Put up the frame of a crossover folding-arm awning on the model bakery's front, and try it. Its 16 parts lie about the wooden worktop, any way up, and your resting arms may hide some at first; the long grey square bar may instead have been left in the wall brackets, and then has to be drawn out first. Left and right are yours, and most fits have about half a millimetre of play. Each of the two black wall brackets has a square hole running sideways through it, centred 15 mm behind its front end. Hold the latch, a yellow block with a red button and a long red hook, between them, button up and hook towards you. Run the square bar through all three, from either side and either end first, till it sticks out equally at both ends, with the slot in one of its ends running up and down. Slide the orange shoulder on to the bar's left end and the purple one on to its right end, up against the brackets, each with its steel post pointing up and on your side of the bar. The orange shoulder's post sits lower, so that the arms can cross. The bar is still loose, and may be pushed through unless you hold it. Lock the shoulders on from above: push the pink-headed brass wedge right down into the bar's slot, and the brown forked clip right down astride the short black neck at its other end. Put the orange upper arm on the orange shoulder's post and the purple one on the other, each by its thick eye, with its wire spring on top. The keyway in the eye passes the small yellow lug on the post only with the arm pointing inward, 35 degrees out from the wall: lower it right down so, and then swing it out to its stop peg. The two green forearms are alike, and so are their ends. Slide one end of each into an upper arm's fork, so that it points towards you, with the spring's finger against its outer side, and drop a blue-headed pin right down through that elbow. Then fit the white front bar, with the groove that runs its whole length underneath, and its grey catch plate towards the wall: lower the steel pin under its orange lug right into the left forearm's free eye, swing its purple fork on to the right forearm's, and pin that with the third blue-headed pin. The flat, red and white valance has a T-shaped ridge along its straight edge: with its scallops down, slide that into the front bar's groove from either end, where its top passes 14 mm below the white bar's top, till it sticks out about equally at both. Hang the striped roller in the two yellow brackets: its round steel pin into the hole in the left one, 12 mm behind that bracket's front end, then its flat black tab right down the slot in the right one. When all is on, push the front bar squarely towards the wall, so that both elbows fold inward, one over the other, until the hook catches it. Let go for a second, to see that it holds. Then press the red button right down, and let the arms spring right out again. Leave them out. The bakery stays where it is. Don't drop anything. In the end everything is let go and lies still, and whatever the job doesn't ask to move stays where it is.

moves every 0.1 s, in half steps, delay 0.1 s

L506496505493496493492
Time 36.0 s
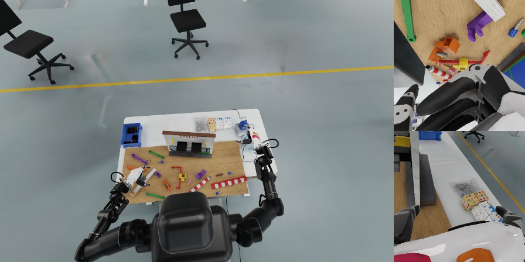C561 R570756386424547545536473589100e596739274 L422783323565576507497494600101e384729229

L509492509485492489492
L517486518477488482490
L524484520472484477493
L526486524468480475491
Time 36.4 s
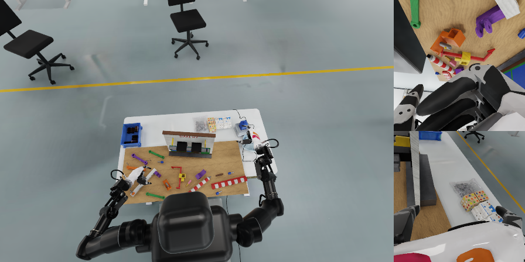C561 R570756386424547545536473589100e596739274 L425782324572569501489510599090e383731233

L528486527464476473494
L530490527464474473491e465448579
L529490531464472475493e447396596
L494480544469468487490
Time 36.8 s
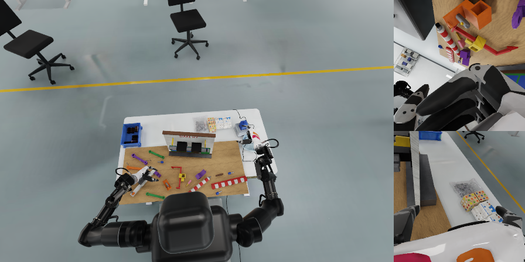C561 R570756386424547545536473589100e596739274 L434783325587549496479545587077e382728246

L500472550471468487493
L512476547471468485491e498424586
L515472556473466486493
L523472554475464486491
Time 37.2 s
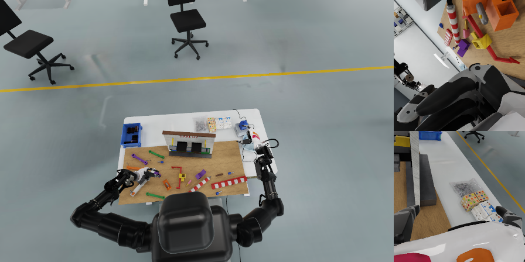C561 R570756386424547545536473589100e596739274 L437784328592538505468571562063e378712263

L530480545473464488494
L535486541473462488491
L534486543473460488493
L535494537473458490491
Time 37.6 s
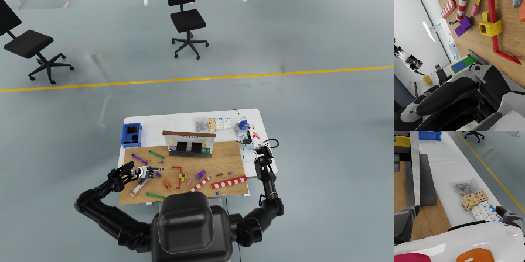C561 R570756386424547545536473589100e596739274 L442783334592532524461587532050e382705276

L535494537477456492493
L537500531481454492494
L536506527483450492500
L532510521487450493500e527488536
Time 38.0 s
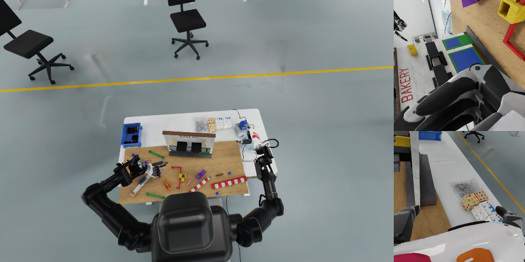C561 R570756386424547545536473589100e596739274 L449781342580532551462592503038e387706283

L532512519491450491500e536458547
L530486545507444493500e531476539
L532482549513442493500e526514524
L529494533515446491500
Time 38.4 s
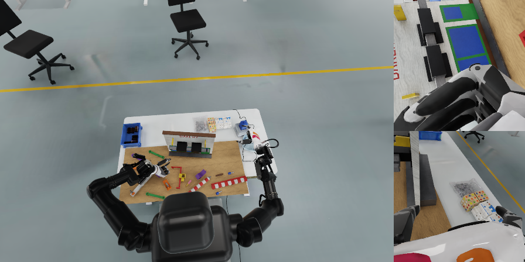C561 R570756386424547545536473589100e596739274 L455782348557528577471595487037e392705288

L526502524519450488500
L521508518519456486500
L521504518521462486500e531540515
L519502516521470486500e531530515
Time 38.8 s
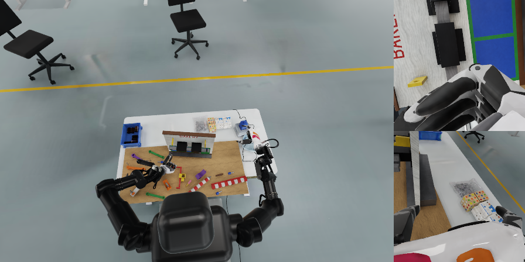C561 R570756386424547545536473589100e596739274 L459780355527510596483598494037e396715290

L518492522523478488500
L510496521517484491500
L506500519513488493500
L505500510506494497500
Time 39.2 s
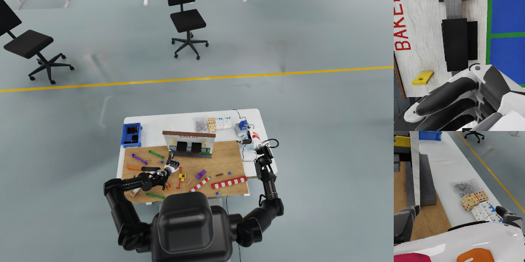C561 R570756386424547545536473589100e596739274 L461779359512496599490599505037e400720292

L504504500
hold
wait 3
L499502506
L501502510
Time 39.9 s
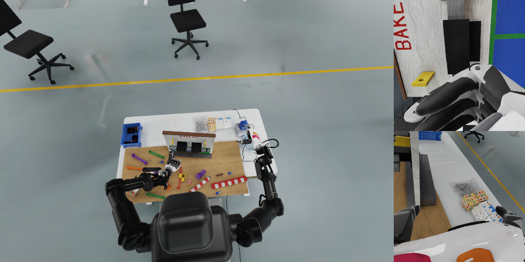C561 R570756386424547545536473589100e596739274 L462779361510493599491599508037e402722292

L501498512
L503496512
L503496512e509484513
L503498508e509482515
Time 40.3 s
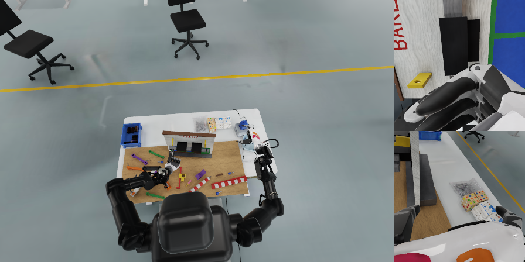C561 R570756386424547545536473589100e596739274 L461780362509494599491599507037e402722293

L503490514
L503492512
L501496510
L503496510
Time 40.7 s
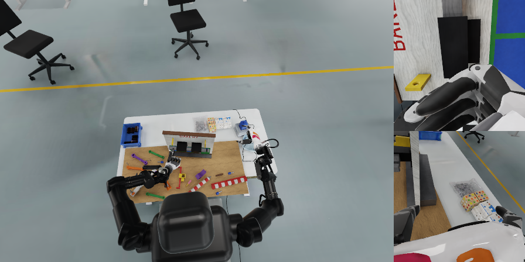C561 R570756386424547545536473589100e596739274 L462780364509493599491599508037e404719295

L503496512
L503496510e511484513
L501496510e511480513
L505488516
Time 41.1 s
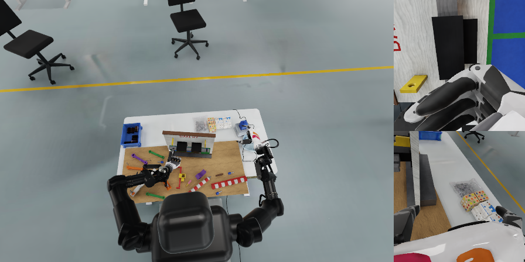C561 R570756386424547545536473589100e596739274 L462780366510494599491599507037e405718296

L503492514
L501496506502500500489
L502498502502500500489
hold
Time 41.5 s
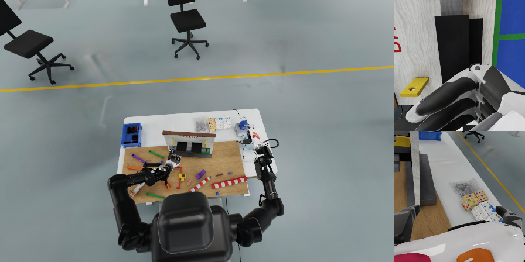C561 R570756386424547545536473589100e596739274 L462779368509493599491599508028e405717297

hold
hold
hold
L500498502500500500476
L500498502500500500476
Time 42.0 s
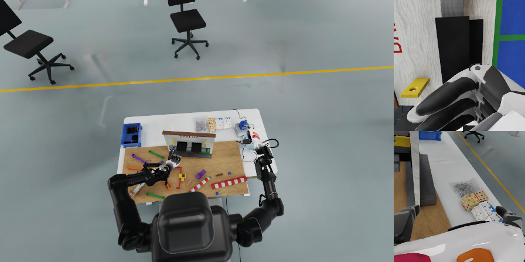C561 R570756386424547545536473589100e596739274 L462779368509492599491599509023e406717297

L500502500498500500484
L500502500500500500484
L500500500500500500484
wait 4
L496500502
L492500501
L486500503
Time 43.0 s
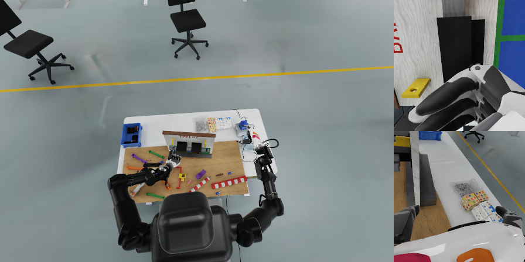C561 R570756386424547545536473589100e596739274 L462779368510492599492599509020e405717297

L480500502
L472500504
L472500504
L472500504e492482501
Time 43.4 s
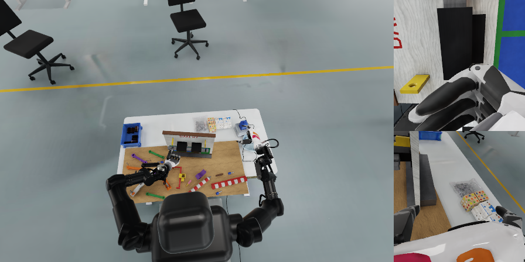C561 R570756386424547545536473589100e596739274 L460779368510492599492599508020e404716296

L478500502e498482504
L480500504
L480500502
L478500502
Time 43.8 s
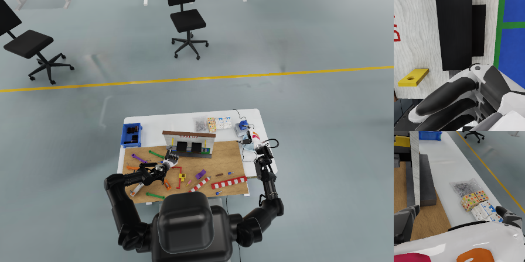C561 R570756386424547545536473589100e596739274 L457779368511492599492599509020e403714296

L478500502
L480500502
L482500502
L482500502
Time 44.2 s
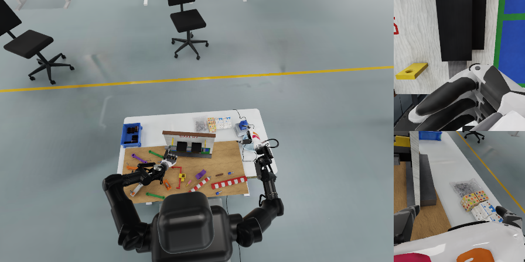C561 R570756386424547545536473589100e596739274 L455779368510492599492599508020e402713296

L482500502e498486502
L482500502e500486504
L482500502
L482500502
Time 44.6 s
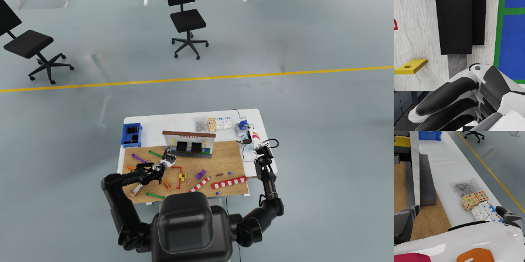C561 R570756386424547545536473589100e596739274 L453779369511492599492599509020e401711296

L482500502
L482500502
L484500503
L486500503
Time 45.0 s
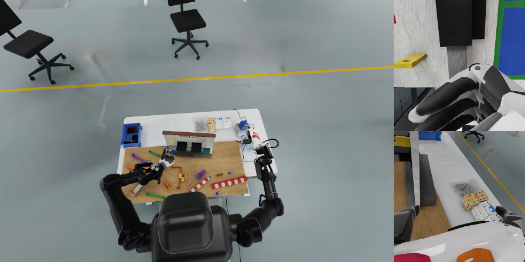C561 R570756386424547545536473589100e596739274 L451779369510492599492599509020e400711295

L488500501
L488500501
L490500501
L492500501
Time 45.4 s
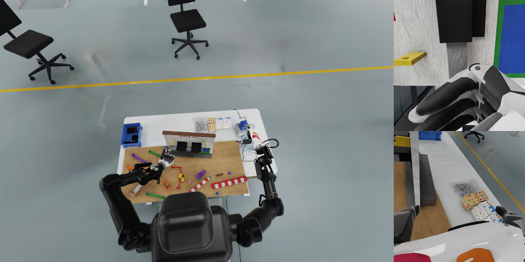C561 R570756386424547545536473589100e596739274 L451779369510492599492599509020e400710295

L492500501
L492500501
L494500501
L494500501
L496500502
L496500502
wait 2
L494500501
L492500501
L486500503
L482500502
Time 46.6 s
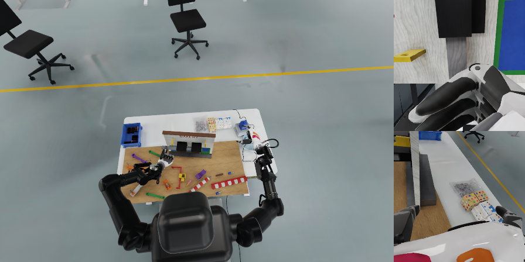C561 R570756386424547545536473589100e596739274 L449779369510492599492599508020e399710295

L478500502
L476500502
L480500502
L488500501
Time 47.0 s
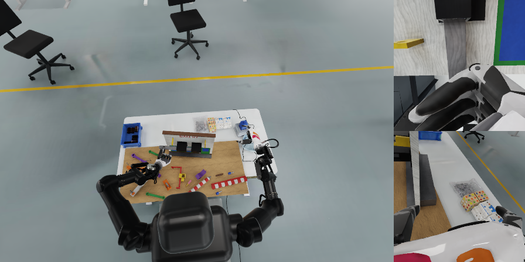C561 R570756386424547545536473589100e596739274 L445779369510492599491599508020e397709293

L490500501
L490500501
L488500501
L488500501
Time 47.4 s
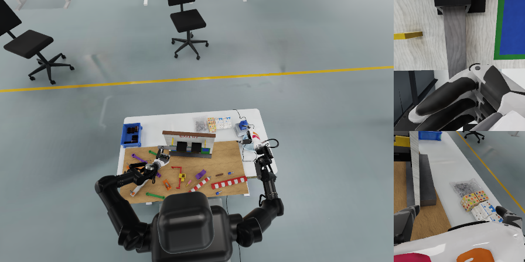C561 R570756386424547545536473589100e596739274 L443779370510492599491599508020e396709293

L490500501
L492500501
L492500501
L490500501
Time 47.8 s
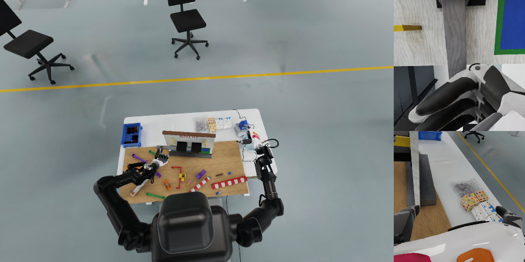C561 R570756386424547545536473589100e596739274 L441779370510492599492599508020e395708292

L488500501
L488500501
L490500501
L492500499
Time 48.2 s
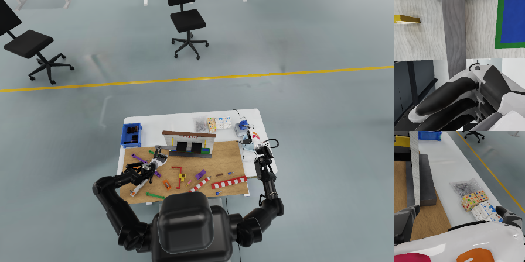C561 R570756386424547545536473589100e596739274 L439779370510492599491599508020e395708291

L492500499
L494500499
L496500500
hold
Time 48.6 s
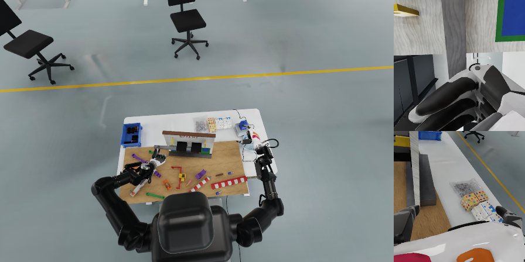C561 R570756386424547545536473589100e596739274 L436779370509492599491599508020e394707290

hold
L506500499
L506500499
L506500499
L506500499
L504500498
L504500498
L504500500
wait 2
L502500500500500500514
L502500500500500500508
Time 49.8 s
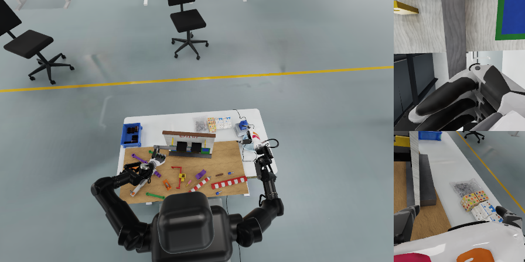C561 R570756386424547545536473589100e596739274 L436779370509492599491599508020e394707290

hold
hold
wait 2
L502500500500500500514
L500500500500500500514
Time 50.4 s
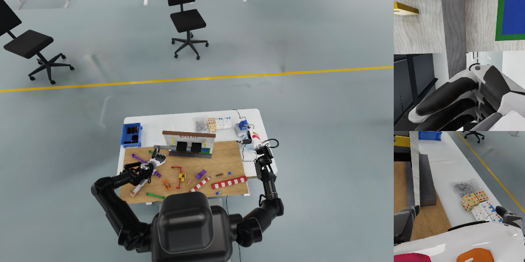C561 R570756386424547545536473589100e596739274 L436779370509492599491599509023e394707290

L500500500500500500508
hold
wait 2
L510500499
L522500498
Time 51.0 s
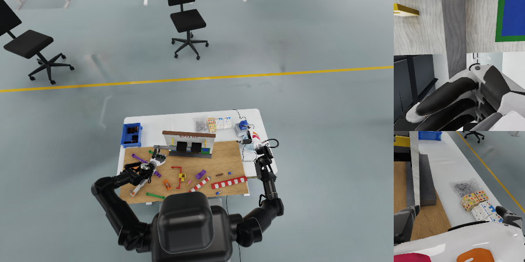C561 R570756386424547545536473589100e596739274 L436779370509492599491599509030e394707290

L528500496
L528500496
L526498498
L526498498
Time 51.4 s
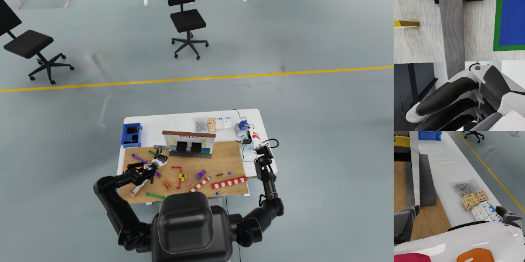C561 R570756386424547545536473589100e596739274 L440779370509493599491599508030e396709292

L524498500
L524498500
L520496500
L518496500
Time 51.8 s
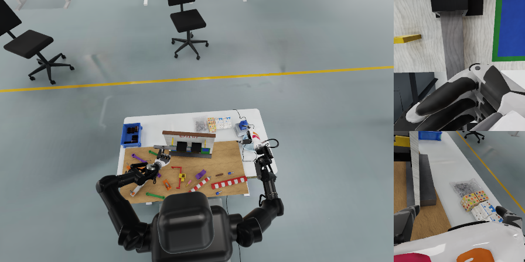C561 R570756386424547545536473589100e596739274 L444780369509493599491599508030e397709293

L516498499
L518498500
L516498499
L514498499
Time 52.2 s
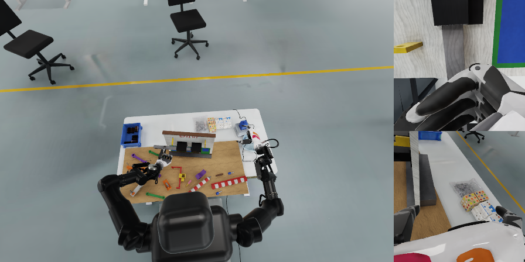C561 R570756386424547545536473589100e596739274 L447780369509493599491599508030e399710294

L514498499
L514496499
L514496499
L512498499
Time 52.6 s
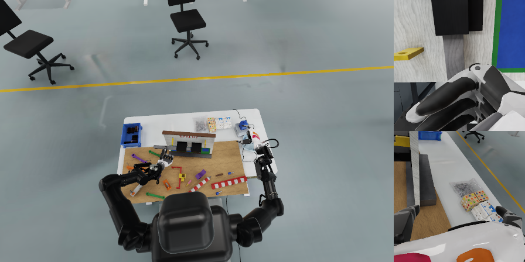C561 R570756386424547545536473589100e596739274 L449779369509493599491599508030e400711295

L512498499
L512498499
L512498499
L514498499e511490511
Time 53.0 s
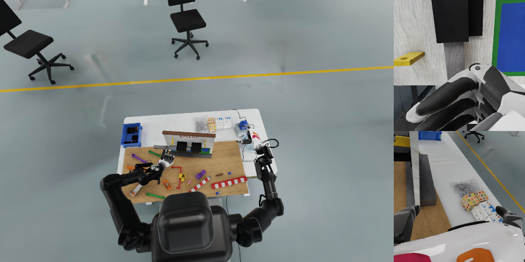C561 R570756386424547545536473589100e596739274 L451780369509493599491599508030e401711296

L514498501e513488511
L514492503
L506494503500500500491
L502498500500500500491
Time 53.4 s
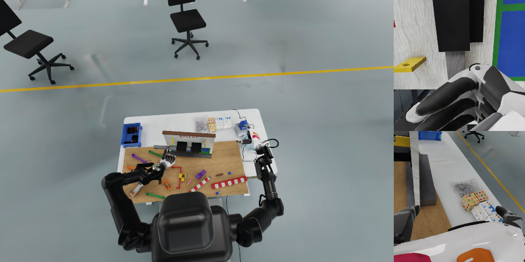C561 R570756386424547545536473589100e596739274 L452779369509493599491599508030e402710297

hold
hold
hold
hold
L500500500500500500476
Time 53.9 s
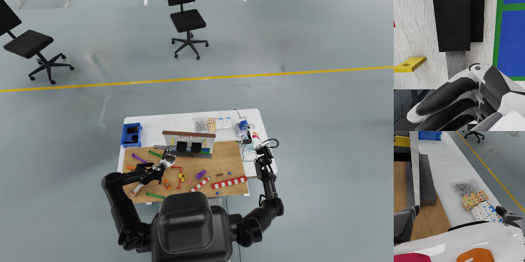C561 R570756386424547545536473589100e596739274 L453779369509493599491599508027e402710297

L500500500500500500476
L500500500500500500484
L500500500500500500484
L500500500500500500484
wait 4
L496500502
L492500501
L486500501
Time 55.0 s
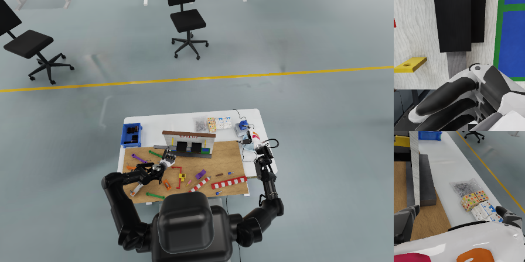C561 R570756386424547545536473589100e596739274 L453779369509492599492599508020e402709297

L478500502
L474500504
L474500504
L476500504
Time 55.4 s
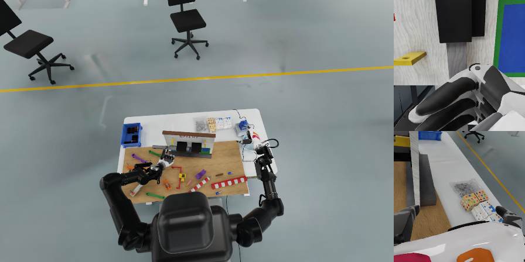C561 R570756386424547545536473589100e596739274 L450779369510492599492599508020e401709296

L480500502
L482500502
L482500502
L480500502
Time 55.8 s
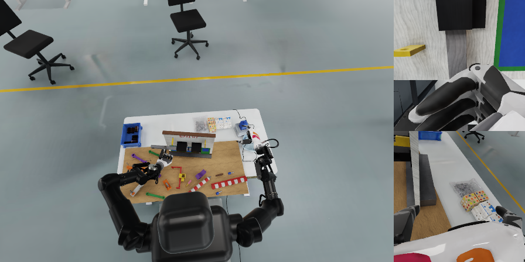C561 R570756386424547545536473589100e596739274 L448779369510492599492599508020e399708295

L480502502
L482502502e500490502
L484500503e500490502
L482498504
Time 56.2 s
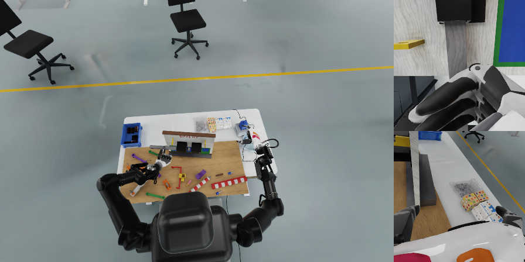C561 R570756386424547545536473589100e596739274 L446779369510492599492599509020e399707295

L480500504
L482500504
L482500502
L484500503
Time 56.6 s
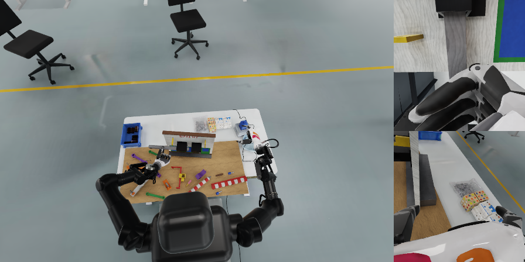C561 R570756386424547545536473589100e596739274 L444779369510492599492599508020e398706294

L484500503
L484500503
L482500502
L484500503
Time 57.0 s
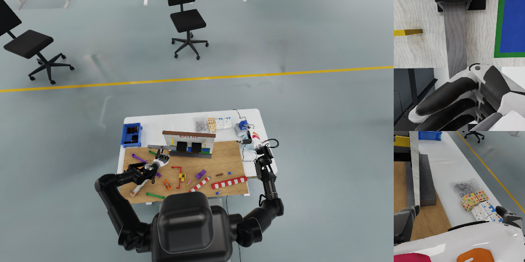C561 R570756386424547545536473589100e596739274 L442779369510492599492599508020e397706294

L488500503
L492500501
L492500501
L492500501
L494500501
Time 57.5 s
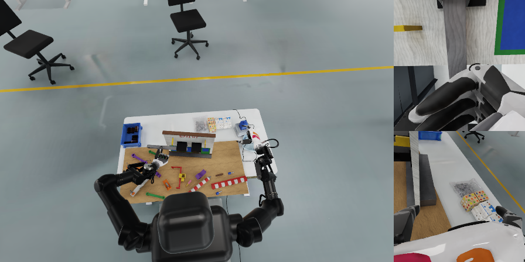C561 R570756386424547545536473589100e596739274 L441779370510492599492599508020e397706294

L496500502
L496500502
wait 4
L496500500
L494500499
L488500501
L484500501
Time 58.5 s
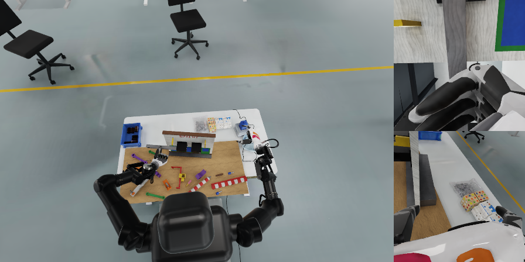C561 R570756386424547545536473589100e596739274 L440779370509492599492599508020e396706293

L480500502
L480500502
L482500500
L486500501
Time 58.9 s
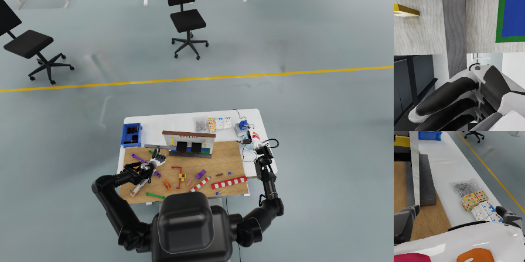C561 R570756386424547545536473589100e596739274 L436779370509492599492599508020e395705292

L490500501
L490500499
L488500499
L490500499
